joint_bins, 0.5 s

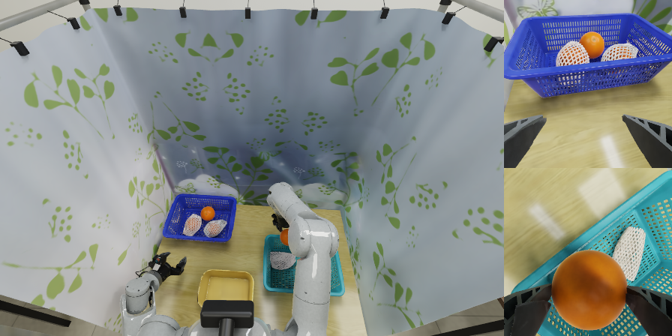R joints 40 -84 -77 -78 -129 30 -65, 442 -215 177, -18 -22 -96, -61 -74 28, 72. L joints 118 -78 -124 -134 0 49 -48, 356 306 119, 79 -22 -58, -26 -97 1, 79. Camera -47 -69 1170, 68 2 -74, 2 -100 -1

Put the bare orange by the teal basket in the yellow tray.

145 119 142 96 141 105 139 103 128 128 128 128 128 128 128 255
